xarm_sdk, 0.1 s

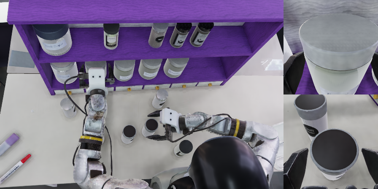R 228 38 62, 14 81 -56, 98 -18 -1, 70. L 440 207 117, 98 0 -19, -1 -100 -1, 81. Camera 13 201 859, 38 -17 -91, -12 -98 13
right.set_servo_cartesian([228.1, 37.9, 62.2, -179.4, -55.7, 79.1])
right.set_gripper_position(736)
left.set_servo_cartesian([440.2, 207.1, 117.0, -177.3, -79.3, -3.0])
left.set_gripper_position(846)

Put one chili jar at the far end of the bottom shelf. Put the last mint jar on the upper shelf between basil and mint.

right.set_servo_cartesian([226.9, 38.7, 62.2, -179.8, -57.8, 83.6])
right.set_gripper_position(738)
left.set_servo_cartesian([433.3, 208.5, 119.2, -179.1, -79.5, -0.5])
left.set_gripper_position(850)
